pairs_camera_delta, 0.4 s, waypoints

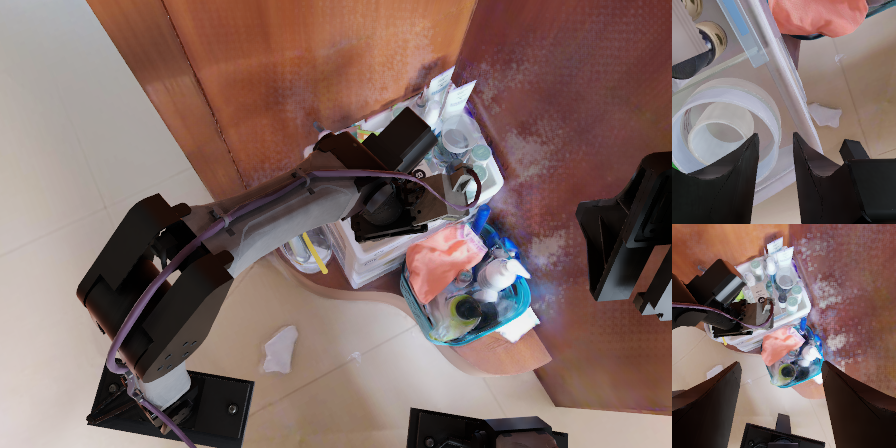R 204 -12 347, -7 -65 75, 100 -8 2, 60. L 65 6 778, 38 28 88, 7 94 -33, 25. Camera 1028, 0 -31 -95

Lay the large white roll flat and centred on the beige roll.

R: position x=+0 y=-4 z=+1 rotation rx=+0.3 ry=-0.3 rz=+0.6 grip=+1 | L: position x=+1 y=-32 z=-71 rotation rx=+3.4 ry=+2.8 rz=-0.7 grip=+1
